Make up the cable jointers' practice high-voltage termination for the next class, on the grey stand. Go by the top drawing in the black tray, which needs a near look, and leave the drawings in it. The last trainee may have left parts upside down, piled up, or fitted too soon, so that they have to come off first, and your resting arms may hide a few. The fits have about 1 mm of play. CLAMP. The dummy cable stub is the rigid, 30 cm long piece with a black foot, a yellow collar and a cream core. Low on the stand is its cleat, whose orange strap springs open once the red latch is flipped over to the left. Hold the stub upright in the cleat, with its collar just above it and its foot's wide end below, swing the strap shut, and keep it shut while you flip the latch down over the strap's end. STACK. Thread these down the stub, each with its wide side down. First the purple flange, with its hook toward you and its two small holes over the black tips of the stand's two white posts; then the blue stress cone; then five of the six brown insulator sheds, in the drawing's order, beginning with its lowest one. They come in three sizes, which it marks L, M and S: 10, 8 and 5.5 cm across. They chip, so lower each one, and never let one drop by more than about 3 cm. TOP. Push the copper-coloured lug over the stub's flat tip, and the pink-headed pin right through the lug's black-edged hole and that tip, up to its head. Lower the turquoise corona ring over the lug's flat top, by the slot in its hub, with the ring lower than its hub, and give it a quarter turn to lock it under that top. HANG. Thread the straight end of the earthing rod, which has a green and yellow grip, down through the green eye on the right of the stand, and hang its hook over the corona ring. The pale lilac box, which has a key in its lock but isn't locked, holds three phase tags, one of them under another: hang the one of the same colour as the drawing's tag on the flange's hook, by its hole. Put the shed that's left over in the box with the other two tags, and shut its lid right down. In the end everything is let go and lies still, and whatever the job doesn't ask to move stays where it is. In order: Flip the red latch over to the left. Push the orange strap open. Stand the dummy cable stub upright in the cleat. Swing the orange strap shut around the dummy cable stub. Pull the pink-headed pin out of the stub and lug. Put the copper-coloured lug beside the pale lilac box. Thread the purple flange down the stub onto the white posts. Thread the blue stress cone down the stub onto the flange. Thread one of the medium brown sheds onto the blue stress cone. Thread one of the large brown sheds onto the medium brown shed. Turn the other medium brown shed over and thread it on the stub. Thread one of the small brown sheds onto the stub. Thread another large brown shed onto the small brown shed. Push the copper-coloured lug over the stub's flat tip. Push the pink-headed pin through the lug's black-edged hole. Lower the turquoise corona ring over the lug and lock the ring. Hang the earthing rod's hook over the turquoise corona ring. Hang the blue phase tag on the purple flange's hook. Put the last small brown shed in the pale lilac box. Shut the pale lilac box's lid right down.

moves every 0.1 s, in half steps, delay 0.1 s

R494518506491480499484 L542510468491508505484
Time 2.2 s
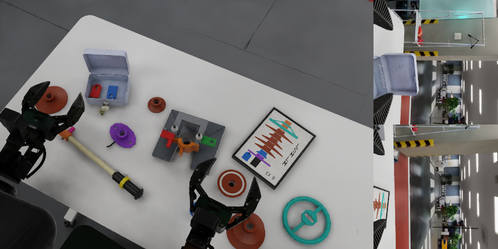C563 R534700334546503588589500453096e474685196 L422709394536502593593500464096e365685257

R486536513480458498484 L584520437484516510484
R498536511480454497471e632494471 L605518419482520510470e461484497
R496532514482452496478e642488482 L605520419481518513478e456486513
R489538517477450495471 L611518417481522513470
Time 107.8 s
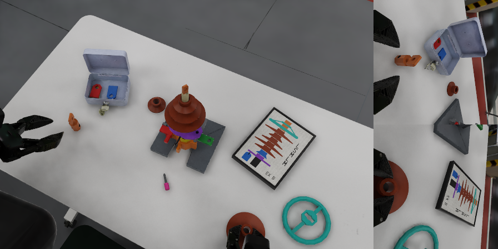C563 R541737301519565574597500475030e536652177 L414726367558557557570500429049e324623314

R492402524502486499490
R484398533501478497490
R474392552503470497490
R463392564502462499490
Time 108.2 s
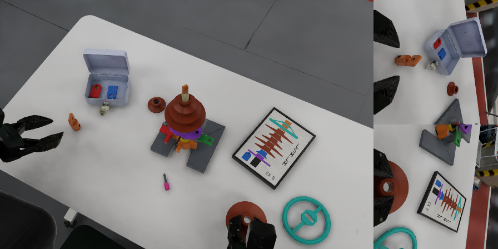C563 R538719305511565575599500486030e544642180 L414726367558557557570500429049e324623314

R466386573504460499490
R470382576505460496490
R466386573503460497490
R468382577506462498490
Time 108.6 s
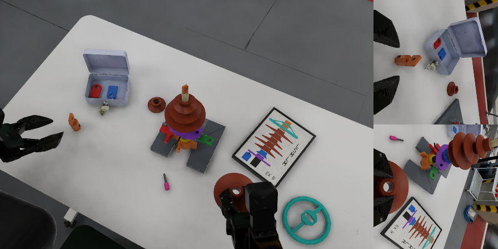C563 R529699317488566574599501516030e552636190 L414726367558557557570500429049e324623314

R466380580506462500490
R466382580506460500490
R466380580506460500490
R465384576504462499490
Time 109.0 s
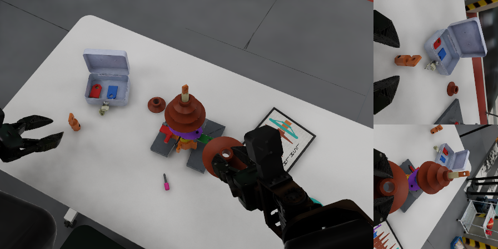C563 R522678331466565568590502544030e556640210 L414726367558557557570500429049e324623314

R463388570504464499490
R464394566504464499490
R482438540504480499490
R495478517
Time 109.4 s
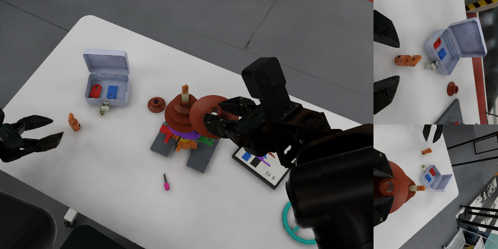C563 R515658344450564558576500565030e558635231 L414726367558557557570500429049e324623314

hold
hold
hold
R476500528
R451498555
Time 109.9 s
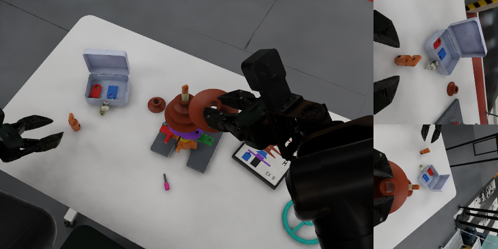C563 R514656346450564558576500565030e557634234 L414726367558557557570500429049e324623314

R436496567
R441494567
R456504549
R470512534
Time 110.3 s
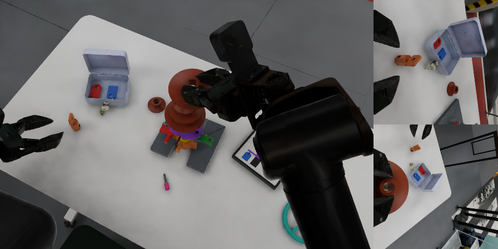C563 R503656358450564558575500566030e552636248 L414726367558557557570500429049e324623314

R487520517
R494522506
R500526500
R501526497
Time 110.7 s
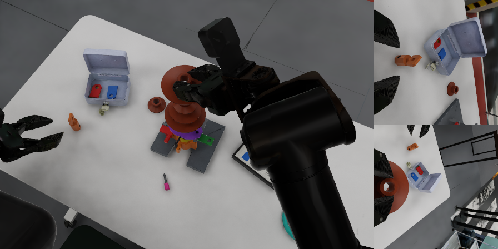C563 R500660362449564558575500566030e550637252 L414726367558557557570500429049e324623314

R502516499e504498494
R502506499
hold
hold
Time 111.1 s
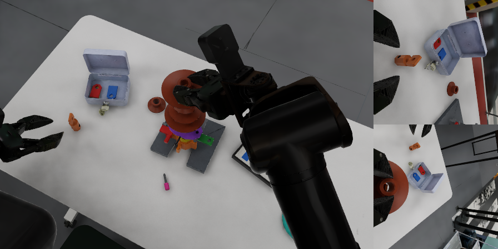C563 R500663361449564558575500566030e550638250 L414726367558557557570500429049e324623314

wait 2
R500512500
R500526500
R501538497498500501490
R499540498
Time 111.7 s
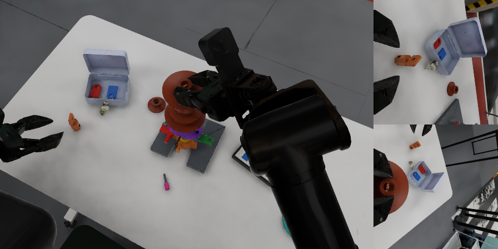C563 R500666362449564558575500566030e550639249 L414726367558557557570500429049e324623314

R499534498
R499530498
R502518499
R501510497
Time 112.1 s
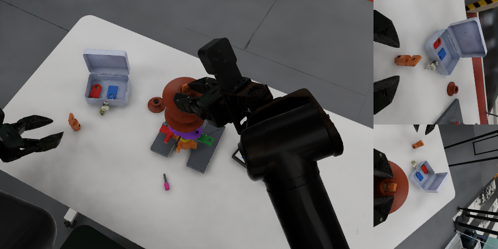C563 R500671362449564558575500566030e550641248 L414726367558557557570500429049e324623314

hold
hold
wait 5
R500498500498500501516 L512520515500502500496
R500498500498500501516 L525540529500504500500
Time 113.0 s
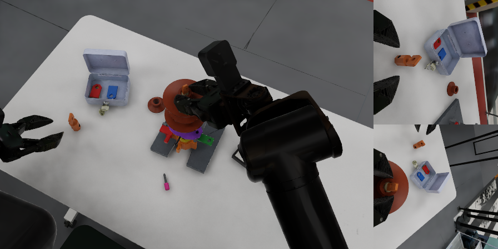C563 R500672361449564558575500566030e550642248 L414728367559558557570500428049e325624314

R498498501501500502513 L530534538502502499494
R498500501501500502506 L528526539
R513484483 L526520531
R529464467 L523516528
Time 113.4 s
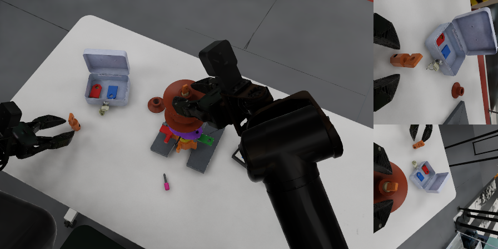C563 R500672361449564558575501566044e551642247 L419736372559558556569500427043e325636311

R537456466 L515504518
R532460470 L506496511
R517478483 L502496506502502499468
R508490497 L501498504502502499468
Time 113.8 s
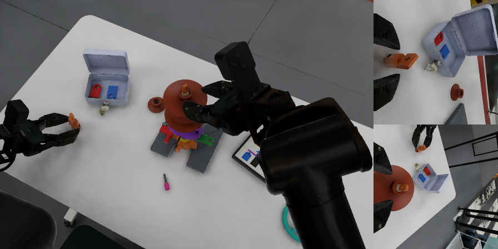C563 R506665355449564558575501566044e554638242 L421737374560558556569500427039e326640310

L499498504500500500477
L501498502500500500488
L501498502500500500488
L501498502500500500488
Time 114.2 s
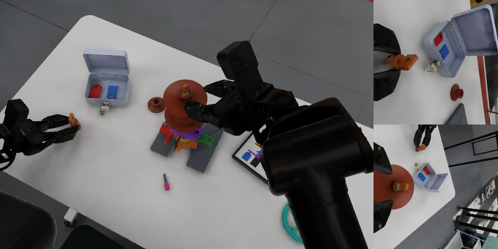C563 R507664354449564558576501566044e554639241 L421737375560558556568500427024e326639311

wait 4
R483524464497514499500 L504466499500502500490
R469548428494530496500 L506434498
R458576409494530496495 L525414498502510499490
R455586414497528499495 L542412492500518500490
R461606425494526502495e476564419 L566408496502526499490
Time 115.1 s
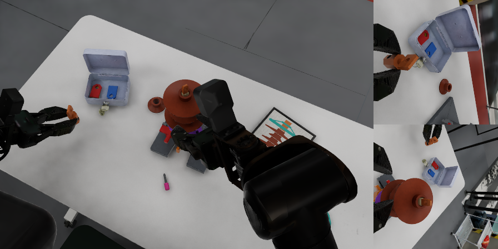C563 R501675341464567565587499549043e550650233 L425724374562558553565499424024e325629314

R467616435494522502500e485538410 L584406498502530499490
R479634440493518498500 L589404501502532499490
R470636445494514500500 L592400502504534499490
R473636446494514500500 L594400503503532497490
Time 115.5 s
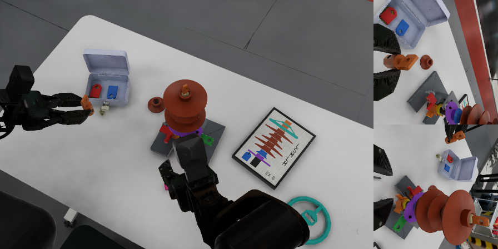C563 R497698331476568569594500534039e545661217 L440707372572560536546499411024e327625317

R472636444494514500500 L596398502504532494490
R473624448492512501500 L595396505504532494490
R475614452492510501500 L594396507502530495490
R484564474496506499500 L596394509504530494490
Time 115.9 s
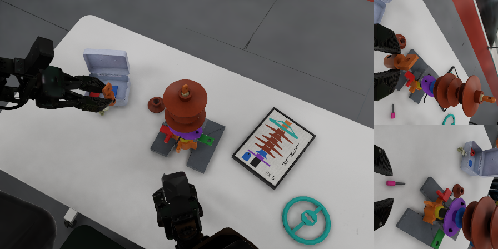C563 R493722322483570570597499524039e538667205 L458690370578560517522499403024e334636322

R488526483 L597398504502532495490
L595402499501532497490
L594402501503532497490
L592404497501532497490
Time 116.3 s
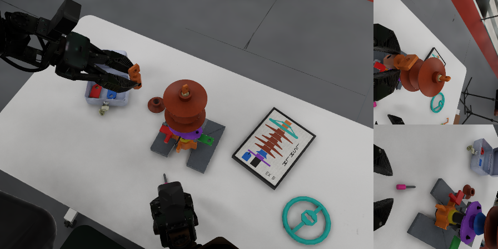C563 R491728319484571568597500523039e536668203 L477670369581558498498499400024e353642334

L588412497500530500490
L553446500502516499490
L518484504
L501504502
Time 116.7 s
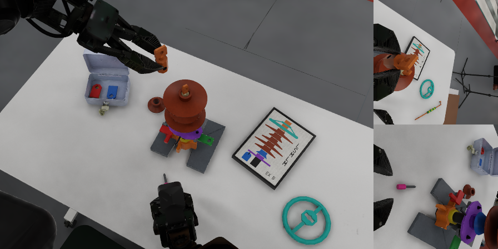C563 R491728319484571568597500523039e536668203 L490656369580558486482500402024e368637343

L501504502
hold
hold
hold
hold
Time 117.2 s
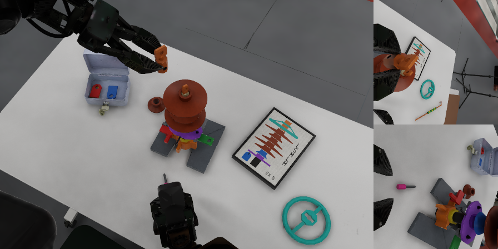C563 R491728319484571569597500522039e536668203 L490657369580558486482500402024e369637343

hold
L520500485
L540500469501502497490
L548496456
L545500459
L535504467
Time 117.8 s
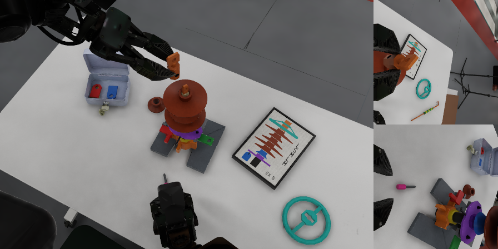C563 R491728319484571569597500522039e536668203 L498657364581557486482501402024e374639344

L525508474499502498490
L512508487
L504506492
hold
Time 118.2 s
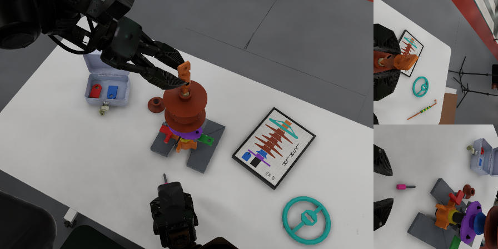C563 R491728319484571569597500523039e536668203 L502658360581557485482501402024e377641344

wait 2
L499506498
L499510498
L499514498
L497516499
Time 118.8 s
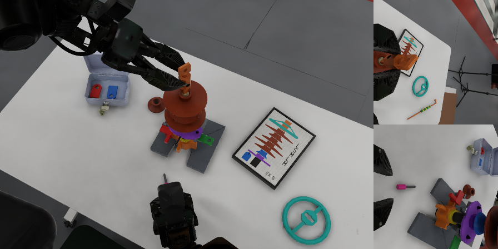C563 R491728319484571569597500523039e536668203 L502659360581556485481501402024e377641344

L498516501
L498514501
L498514501
L498516501
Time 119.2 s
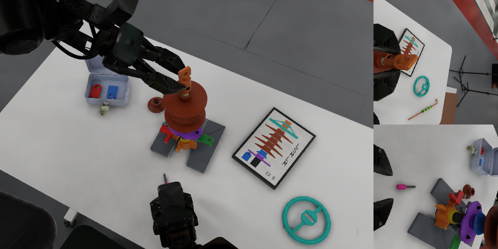C563 R491728319484571569597500523039e536668203 L502661360581556485481501402024e377643343

L498516501
L498516501
L498514501
L498516501
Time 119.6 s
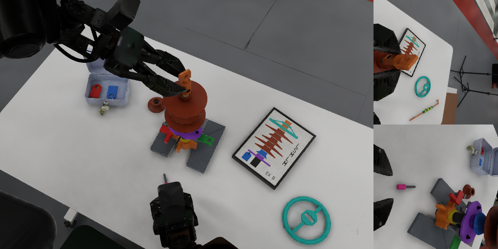C563 R491728319484571569597500523039e536668203 L502664360581556485481501402024e376644343

L498510501
L498506501
L497502503
L498502501
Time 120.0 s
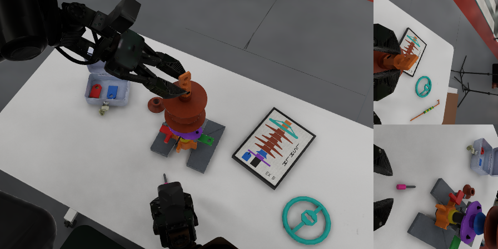C563 R491728319484571569597500523039e536669203 L502665360581556485481501402024e376644342

L498502501
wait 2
R496518514501502502495 L498502501500502500516
R493538528501502502495 L500502500500502500516
R490546531500500500493 L501500502500500500513
R492542532500500500495 L501498502502500499505
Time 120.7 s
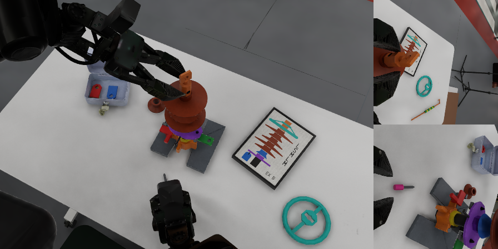C563 R490733323485571569598500522035e534671205 L502666360581557484481501402036e375644342

R493534530 L477482506
R495526529 L454466508
R498512518 L450460513
R500502506 L457462511
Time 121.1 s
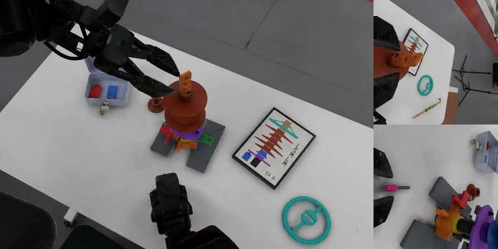C563 R488739329485571569598500522032e531674210 L496662361581557484481501402038e371642342

L477478506
L492490503
hold
hold
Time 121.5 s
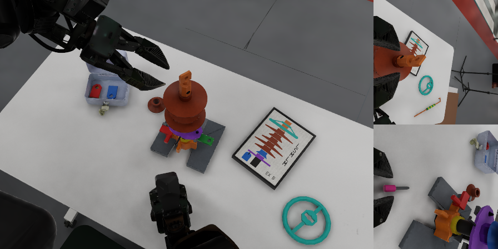C563 R488739329484571569598500522032e531675210 L492659362581556485481501402038e367640342

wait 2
R502504499
R502508499
R503510501
R500508500
R498506501
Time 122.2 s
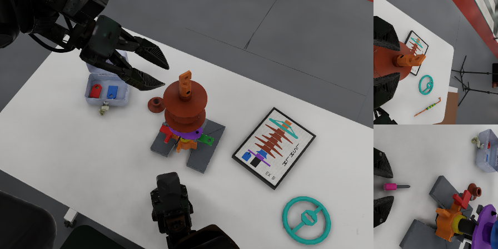C563 R489740329485571569598500522032e531675211 L492658362581556485481501402038e367640342

R497508499
R500500500
R500500500
hold
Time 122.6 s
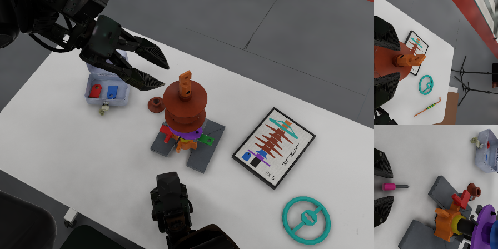C563 R489740330484570569598500522032e530675211 L492658362581556485481501402038e367640342

hold
R502498499
R502496499
R502496499502500499468
R501496502502500499468
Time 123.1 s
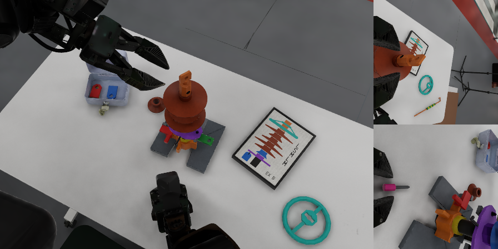C563 R489740330484571569598500522027e531675211 L492658362581556485481501402038e367640342

R500500500500500500478
R499500498500500500490
R499500498500500500490
R499500498500500500489
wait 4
R502468499
R502436499
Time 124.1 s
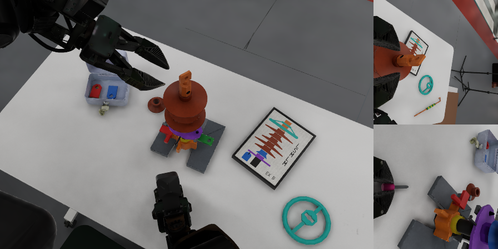C563 R489739329484571569598500522011e531674211 L492658362581556485481501402038e367640342

R508404510504496501490
R512392511506494500490
R524380513508490499490
R523374511506486500490
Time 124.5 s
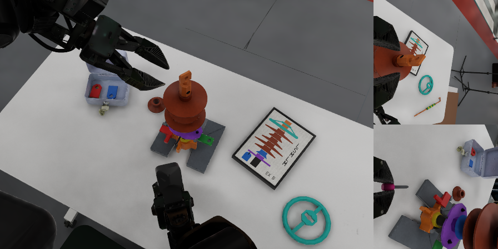C563 R489722328481570569597502526011e535671212 L492658362581556485481501402038e367640342

R530368513508486499490e535468528
R528366513510486499490e536464530
R529370511508486499490
R530370513508484499490
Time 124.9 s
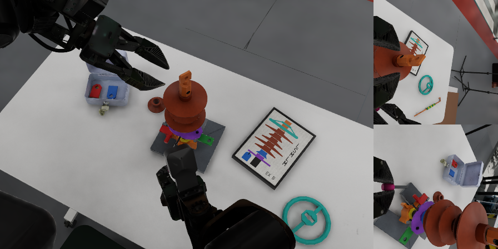C563 R493694328471568567592502538011e544662218 L492658362581556485481501402038e367640342

R540374530508484499490
R549382544508486499490e552416539
R562406567509488501490e544416535
R571434581506486500490
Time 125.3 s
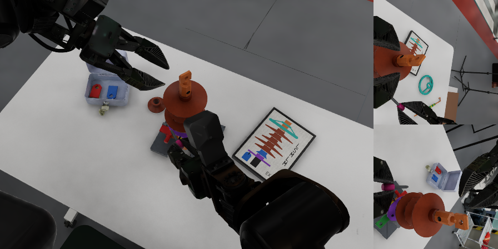C563 R500674334462564567588501548011e552651225 L492658362581556485481501402038e367640342

R558462569504490499490
R543476555504494499490
R517492530
R504496511
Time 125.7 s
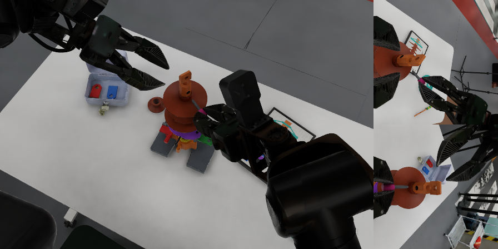C563 R510666347458563566584500554011e555642231 L492658362581556485481501402038e367640342

R496498501
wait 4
R496498506
R491500510
R493502509
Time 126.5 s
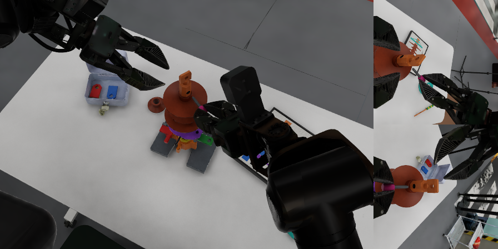C563 R510666348458563566584500555011e555642233 L492658362581556485481501402038e367640342

R495502510
R494500513
R493500511
R495500510
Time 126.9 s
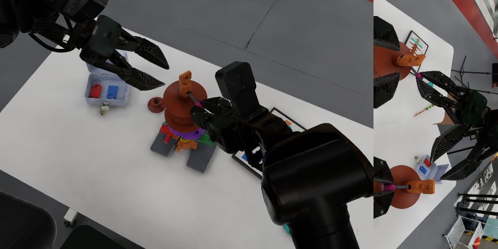C563 R508666350457562565584500555011e554642235 L492658362581556485481501402038e367640342

R496502512
R495502510
R495502510
R496500512e501490508
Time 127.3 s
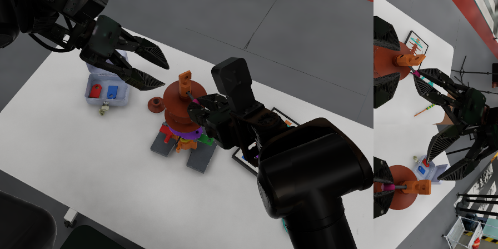C563 R507666352457562565584500555011e553643238 L492658362581556485481501402038e367640342

R495500510e503490508
R497500510
R496500512
R493500511
